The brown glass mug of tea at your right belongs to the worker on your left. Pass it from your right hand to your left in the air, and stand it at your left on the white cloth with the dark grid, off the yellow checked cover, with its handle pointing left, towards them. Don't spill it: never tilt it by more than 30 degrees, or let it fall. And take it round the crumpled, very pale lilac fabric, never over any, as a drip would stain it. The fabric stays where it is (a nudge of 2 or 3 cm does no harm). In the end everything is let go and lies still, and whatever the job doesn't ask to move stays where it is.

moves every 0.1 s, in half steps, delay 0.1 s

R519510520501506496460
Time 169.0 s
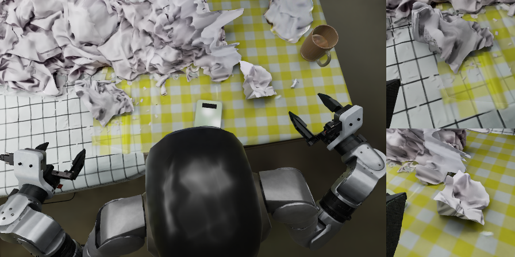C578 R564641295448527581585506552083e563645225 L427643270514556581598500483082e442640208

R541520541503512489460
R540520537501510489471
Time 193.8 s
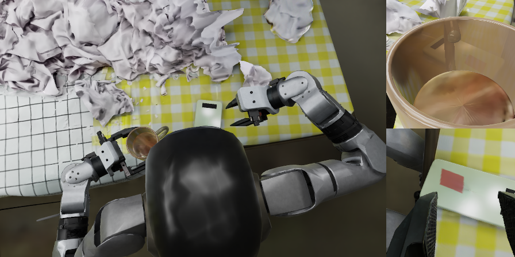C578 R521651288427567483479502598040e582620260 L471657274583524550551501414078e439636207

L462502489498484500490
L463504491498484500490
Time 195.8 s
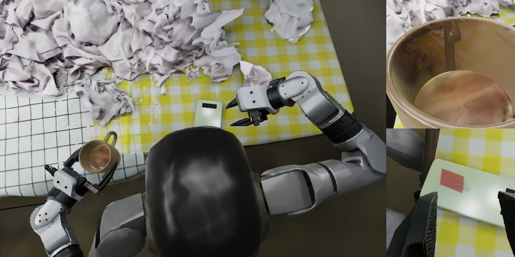C578 R521651288427567483479502598040e582620260 L443657268551523583585501447078e449634197

L457506486494478500490
L457506486494478501490
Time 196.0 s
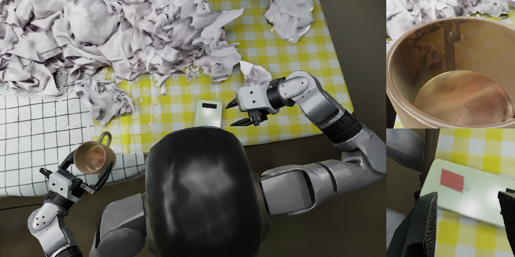C578 R521651288427567483479502598040e582620260 L440657267547523585588500452078e449634196

L457506486494478501490
L455508486496476501490
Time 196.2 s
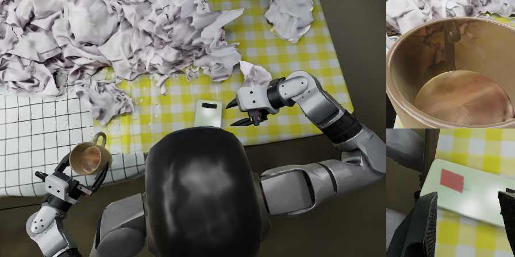C578 R521651288427567483479502598040e582620260 L437657267542523588590501457078e450633196

L455508484494474500490
L455508486494474500490
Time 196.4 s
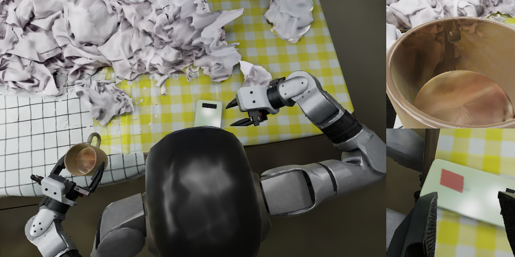C578 R521651288427567483479502598040e582620260 L434657266536523590593501463078e450634196

L455506486494474500490
L455508486494472501490
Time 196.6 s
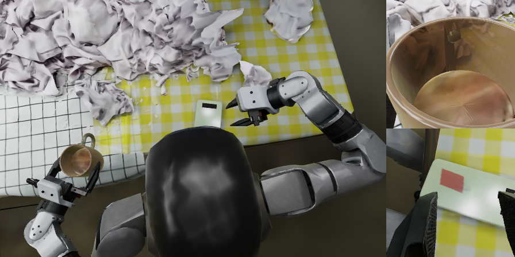C578 R521651288427567483479502598040e582620260 L431657266530523593595500469078e451634195

L455508484494470501490
L455508484494470501490
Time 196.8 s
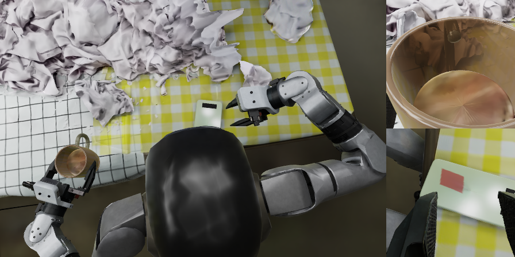C578 R521651288427567483479502598040e582620260 L428658265523523595597500477078e452634195

L457506486494472501490
L458506488494470501490
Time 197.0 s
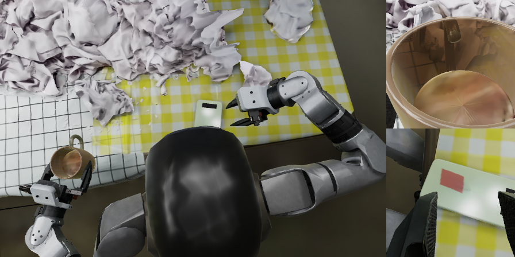C578 R521651288427567483479502598040e582620260 L424658265515523596599500485078e453634195

L458506488494468501490
L458506488494464501490
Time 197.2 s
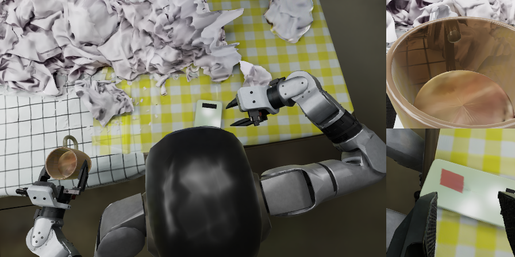C578 R521651288427567483479502598040e582620260 L421659264506523597600500494078e454634194

L456506488494460501490
L458506490494456501490
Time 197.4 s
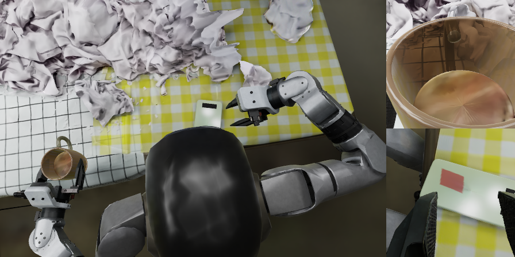C578 R521651288427567483479502598040e582620260 L418659264496523597600499505078e456635194

L458506490494454501490e530510497
L461508491494454501490e531514500
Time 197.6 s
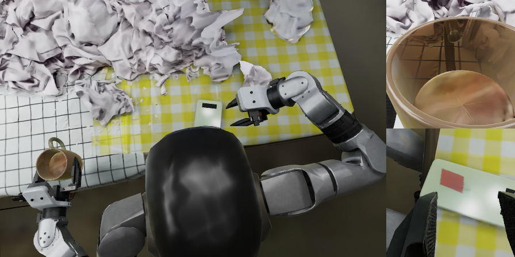C578 R521651288427567483479502598040e582620260 L415659264482523596598498518078e458635194

L463510493492454502490
L464506495491454504490
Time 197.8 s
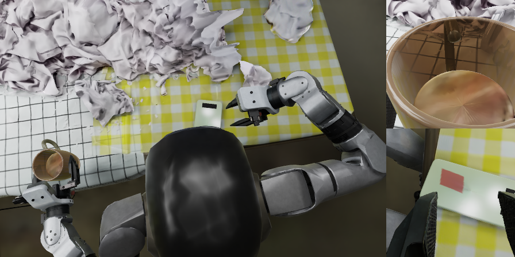C578 R521651288427567483479502598040e582620260 L412660264469523592594497533078e461637194

L468506496491454504490
L472508497493454504490
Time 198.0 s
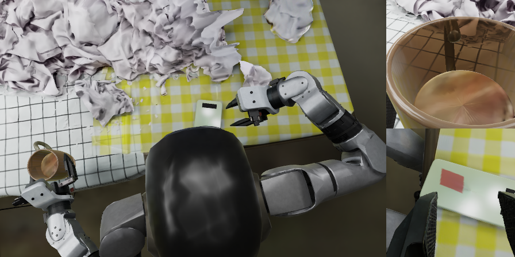C578 R521651288427567483479502598040e582620260 L408660263456524586589497546078e463639195

L472508497493454504490
L472508497493454504490
